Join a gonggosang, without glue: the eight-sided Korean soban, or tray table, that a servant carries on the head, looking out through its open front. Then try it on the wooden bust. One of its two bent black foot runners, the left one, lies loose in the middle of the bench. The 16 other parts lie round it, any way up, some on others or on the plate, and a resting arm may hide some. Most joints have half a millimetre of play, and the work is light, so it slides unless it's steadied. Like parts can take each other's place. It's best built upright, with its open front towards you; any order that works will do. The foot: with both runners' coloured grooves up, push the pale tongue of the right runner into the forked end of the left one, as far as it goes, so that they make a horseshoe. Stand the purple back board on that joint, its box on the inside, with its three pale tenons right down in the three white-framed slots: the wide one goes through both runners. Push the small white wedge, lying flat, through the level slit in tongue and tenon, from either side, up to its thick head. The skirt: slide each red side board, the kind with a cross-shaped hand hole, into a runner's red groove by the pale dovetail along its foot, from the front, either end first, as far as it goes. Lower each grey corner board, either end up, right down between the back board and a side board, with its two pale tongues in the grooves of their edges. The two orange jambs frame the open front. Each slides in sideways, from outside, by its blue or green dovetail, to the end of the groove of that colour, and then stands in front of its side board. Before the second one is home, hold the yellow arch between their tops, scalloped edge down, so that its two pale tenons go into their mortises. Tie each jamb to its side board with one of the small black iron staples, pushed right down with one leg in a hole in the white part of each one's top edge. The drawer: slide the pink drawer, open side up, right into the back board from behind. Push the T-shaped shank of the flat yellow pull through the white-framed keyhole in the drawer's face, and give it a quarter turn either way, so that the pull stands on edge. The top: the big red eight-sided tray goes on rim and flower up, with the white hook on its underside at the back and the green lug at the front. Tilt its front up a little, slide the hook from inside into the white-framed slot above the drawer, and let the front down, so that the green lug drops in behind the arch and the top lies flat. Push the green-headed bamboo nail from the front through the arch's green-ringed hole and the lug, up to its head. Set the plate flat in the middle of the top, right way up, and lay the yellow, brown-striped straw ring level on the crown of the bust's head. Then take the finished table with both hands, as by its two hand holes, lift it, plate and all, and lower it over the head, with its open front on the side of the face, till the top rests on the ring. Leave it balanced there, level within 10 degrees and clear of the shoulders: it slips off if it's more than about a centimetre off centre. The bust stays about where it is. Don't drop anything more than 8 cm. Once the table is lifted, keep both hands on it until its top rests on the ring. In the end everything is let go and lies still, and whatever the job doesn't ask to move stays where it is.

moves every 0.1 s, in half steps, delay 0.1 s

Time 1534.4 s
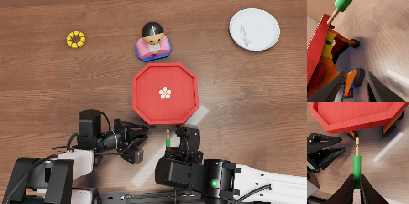C571 R509687278464579550592537506011 L490702290585543530488572431030

R516542502495498493490
R512532507495498496490
R511526512495496496490
R513524513497494495490
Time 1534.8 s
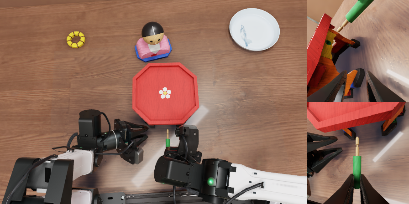C571 R509691279465579550593538505011 L490702290585543530488572431030

R514522514497494495490
R502506514498494499490
R490492515499494504490
R488490508499494504490
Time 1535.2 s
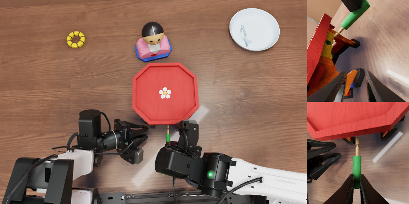C571 R509691282465580550593537505011 L490702290585543530488572431030

R488490503499494504490
R488490498499494504490
R490492500499494504490
R490492500499496504490
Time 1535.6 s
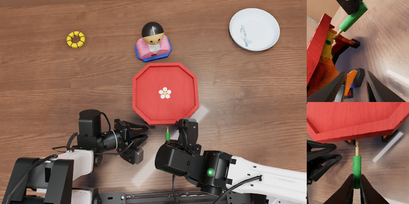C571 R509691283465580549593537505011 L490702290585543530488572431030

R490492500499496504490
R492492501
R494494501
R497494500
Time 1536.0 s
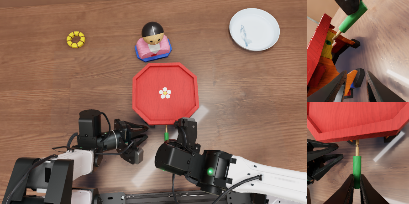C571 R508691283464580548592538506011 L490702290585543530488572431030

R498494499
R497494500
R500496500
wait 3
R508490503499498502490
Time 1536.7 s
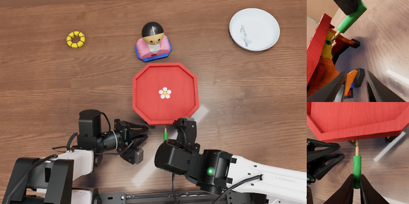C571 R507690283463580548592539507011 L490702290585543530488572431030

R512482507495496503490
R511490509494496501490
R501504506496496499490
R495512503498496496490
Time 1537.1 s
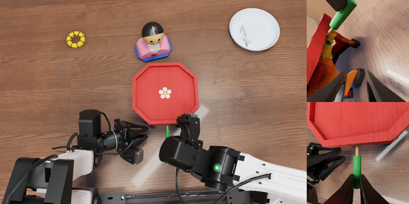C571 R509688285461579547591541506011 L490702290585543530488572431030

R496512502
R499512502
R500512500
R499512502
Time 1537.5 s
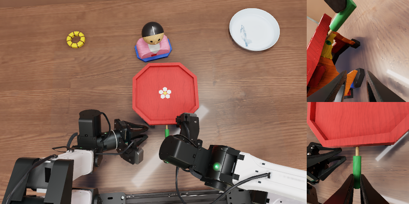C571 R508688285460579546591541507011 L490702290585543530488572431030

R500512500
R500512500
R500508500
R500504500
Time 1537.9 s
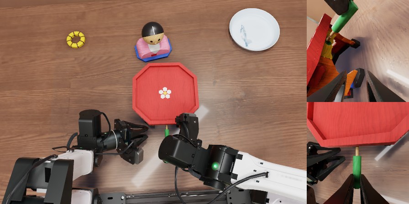C571 R508689285461580546591540507011 L490702290585543530488572431030

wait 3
R500502503
R501502508
R501502508
R499500507
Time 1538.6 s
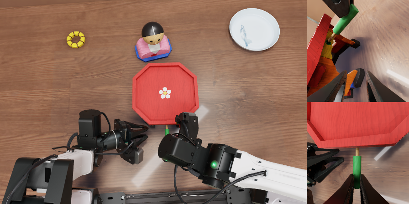C571 R509689286462580546592539507011 L490702290585543530488572431030

R498500509
R497500510
R499500507
hold
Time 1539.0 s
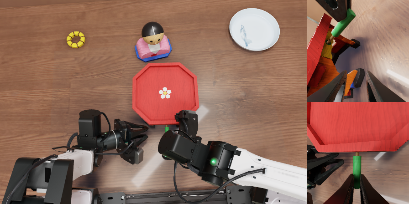C571 R508690287462580546592540507011 L490702290585543530488572431030

hold
hold
R499500504
R499500507
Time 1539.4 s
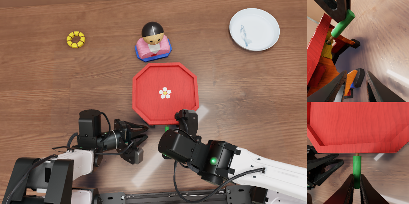C571 R508690288462580546592539507011 L490702290585543530488572431030

R499500507
R499500507
R499500507
R501500508
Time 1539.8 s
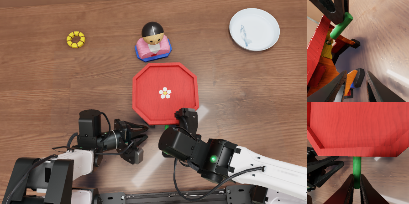C571 R508690289461580545591540507011 L490702290585543530488572431030

R501500506
R499500504
hold
hold
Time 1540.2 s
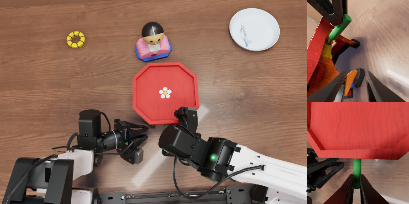C571 R508690289461580545591540507011 L490702290585543530488572431030

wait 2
L472470503498498499500
L443438504496496499500
L435418520497492498500
L441414535504490498500
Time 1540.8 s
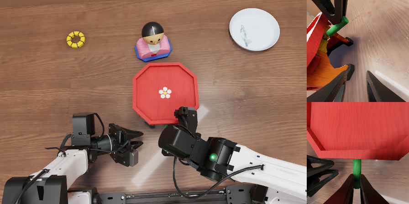C571 R508690290461580545591540507011 L486701286584547525491559420030

L452442528491488498500
L456460524482488501500
L452448541473486504500
L444434558470486509500
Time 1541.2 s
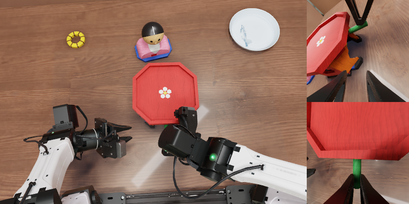C571 R508690290461580545591540507011 L477690288583549525499547412030

L455422589488498518500
L469424606501510524500
L492442603498508522500
L506460592490502515500
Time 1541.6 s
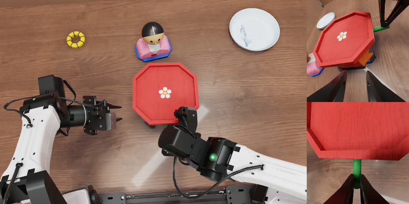C571 R508690290461580545591540507011 L472678299580555522499538408030

L512472581480494512500
L508484555481492508500
L514486557479490507500
L523488564477490507500
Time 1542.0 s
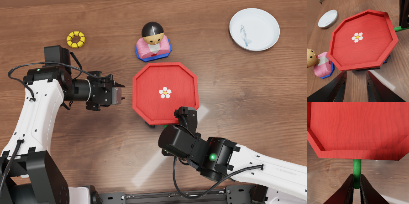C571 R508690290461580545591540507011 L475671314577561518494535406030

L532484579474490507500
L520490555478490505500
L523496554481488505500
L531500560479488507500
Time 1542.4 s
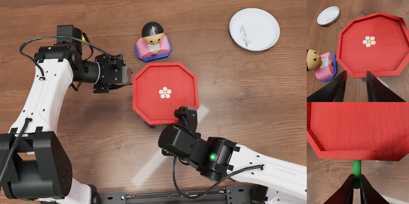C571 R508690290461580546591540507011 L480668323576564514495527404030

L544500573477490507500
L529502554481490505500
L530506552481490505500
L539508557481490505500
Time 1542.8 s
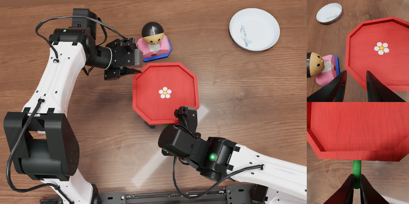C571 R508690290462580546592540507011 L487668332574567509497517402030

L553512568482490506500
L537514547483490505500
L530514539485490506500
L527512540486490504500
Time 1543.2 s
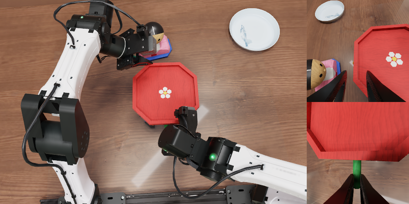C571 R508690290462580546592540507011 L495669340573568506499510400030

L530512539489492504500
L519524521488494506500
L508530509489496507500
L501530506492496507500
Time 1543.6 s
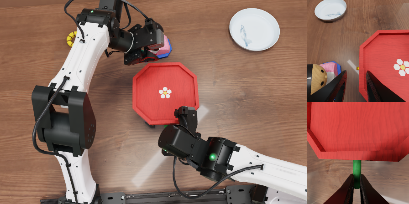C571 R508690290462580546592540507011 L499670344572569504501506400030

L500530503492498507500
L500534500492498507500
L500538500491500505500
L500540497491500505500
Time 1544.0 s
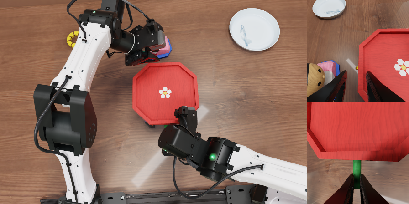C571 R508690290462580546592540507011 L499672344571570503501504400030

L500544497491500505500
L500538497492500504500
L500532500493500505500
L499528502495500503500
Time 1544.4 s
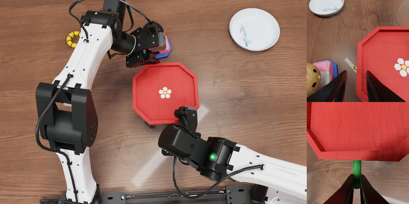C571 R508690290462580546592540507011 L500674343571571502501502400030

L499526502495498503500
L499526502495498503500
L498526499495498503500
L498520499495500503500
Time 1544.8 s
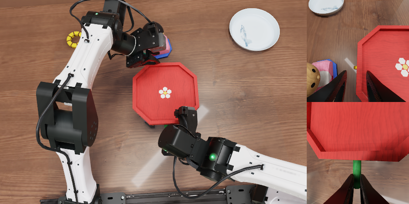C571 R508690290462580546592540507011 L500675343571571502501501400030

L498514499
L500506500
hold
L500494500
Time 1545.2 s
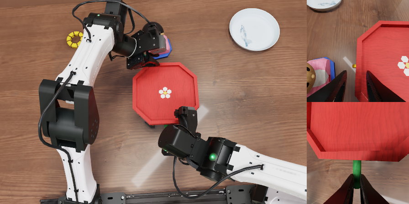C571 R508690290462580546592540507011 L500678343569572500501499400030

L500494500
L499494502
L500494503
L500494503
L502494504
L500494503
L500494503
L500496503
L500496503
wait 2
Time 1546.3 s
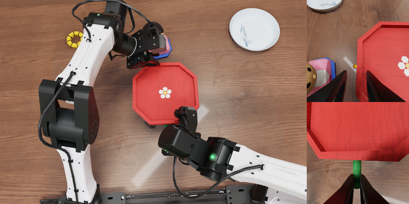C571 R508690290462580546592540507011 L500678343569572501501500400030

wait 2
L508506496
L516512492
L520520491
L520524488
L510522487493498502500
